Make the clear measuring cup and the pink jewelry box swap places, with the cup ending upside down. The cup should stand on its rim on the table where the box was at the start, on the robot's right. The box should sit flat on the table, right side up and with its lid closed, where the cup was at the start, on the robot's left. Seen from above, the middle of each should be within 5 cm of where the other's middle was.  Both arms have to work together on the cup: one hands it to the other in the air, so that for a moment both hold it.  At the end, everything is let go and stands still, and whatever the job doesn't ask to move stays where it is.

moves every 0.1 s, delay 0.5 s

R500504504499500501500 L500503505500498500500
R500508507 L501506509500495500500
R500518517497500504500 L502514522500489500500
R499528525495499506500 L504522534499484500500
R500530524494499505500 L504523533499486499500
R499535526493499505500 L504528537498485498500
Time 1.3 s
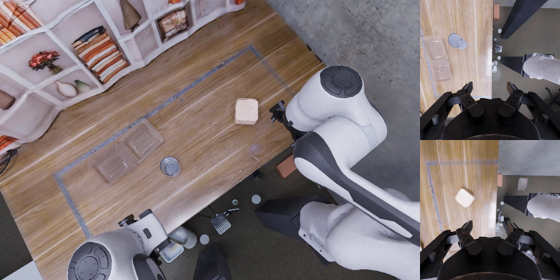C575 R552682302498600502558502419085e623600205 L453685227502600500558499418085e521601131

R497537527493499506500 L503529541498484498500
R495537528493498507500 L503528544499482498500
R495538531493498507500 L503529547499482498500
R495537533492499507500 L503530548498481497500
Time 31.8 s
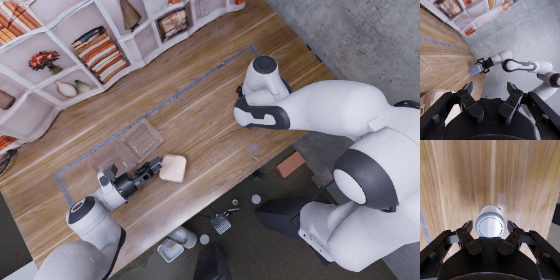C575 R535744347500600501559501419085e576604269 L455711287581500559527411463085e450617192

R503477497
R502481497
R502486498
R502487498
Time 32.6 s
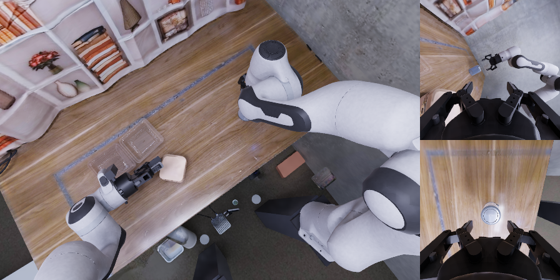C575 R535725347498600501559502419085e584598260 L455711287581500559527411463085e450616192

R502487499
R502490499
R502493499
R502494499
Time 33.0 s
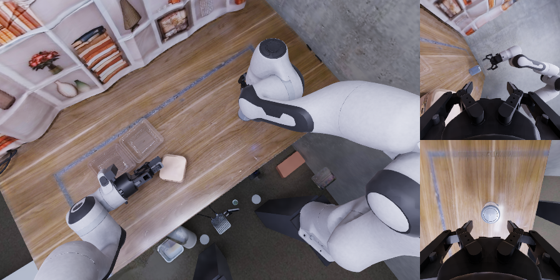C575 R535723347499600501559502419085e585597259 L455711287581500559527411463085e450616192

R502494499
R501494500
R500495500
R500497500
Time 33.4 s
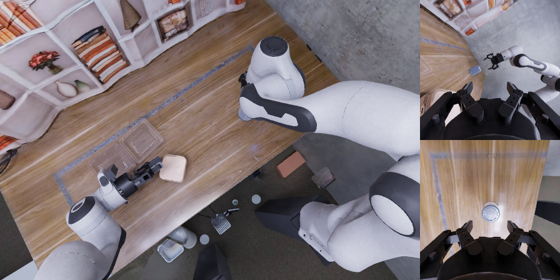C575 R535721347498600501559502419085e586597258 L455711287581500559527411463085e450616192

hold
hold
hold
hold
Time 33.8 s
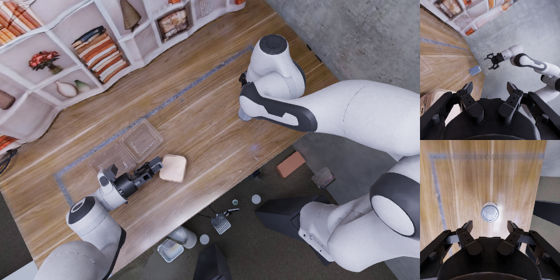C575 R535720347500600500559500419085e586597258 L455711287581500559527411463085e450616192

hold
hold
hold
hold
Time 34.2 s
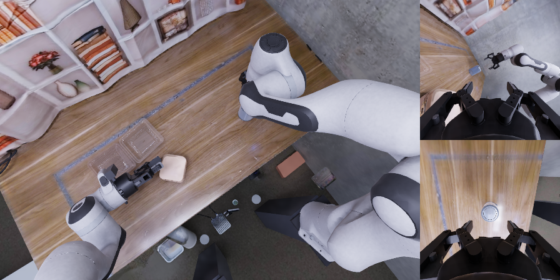C575 R535719347500600500559500419085e586597257 L455711287581500559527411463085e450616192

hold
hold
hold
hold
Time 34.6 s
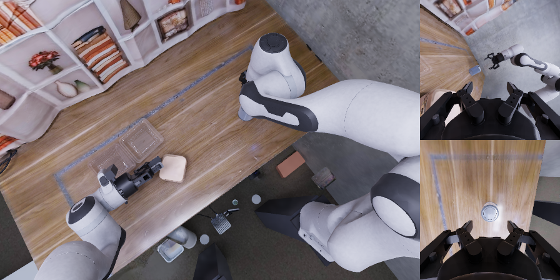C575 R535719347500600500559500419085e586597257 L455711287581500559527411463085e450616192

hold
hold
hold
hold
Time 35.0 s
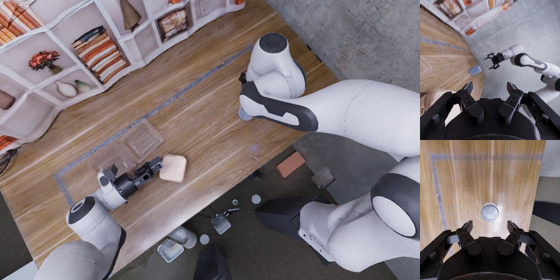C575 R535719347500600500559500419085e586597257 L455711287581500559527411463085e450616192

hold
hold
hold
hold
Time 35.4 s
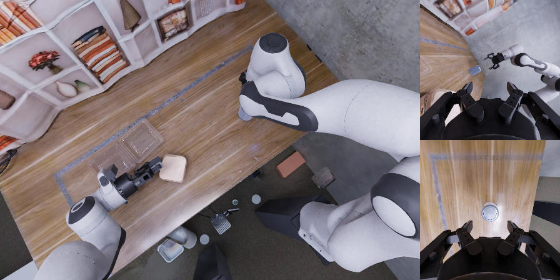C575 R535719347500600500559500419085e586597257 L455711287581500559527411463085e450616192

done
